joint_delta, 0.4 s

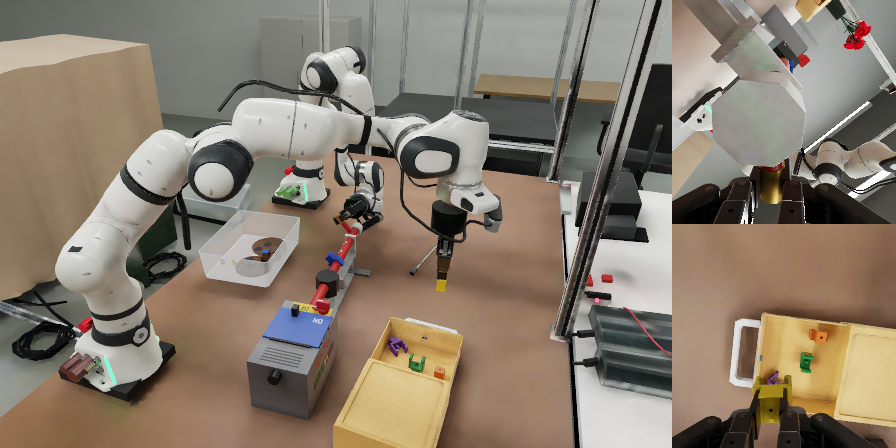R joints 24 41 1 -60 -1 99 18, 670 -230 277, 0 0 -100, 11 -99 0, 20. L joints -47 31 21 -149 -116 74 35, 291 120 173, -6 -99 13, 76 4 65, 21. Camera 767 -1175 890, -31 83 -47, 94 35 0

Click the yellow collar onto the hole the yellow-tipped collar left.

R564463498419429542506480 L500500500500500500500479
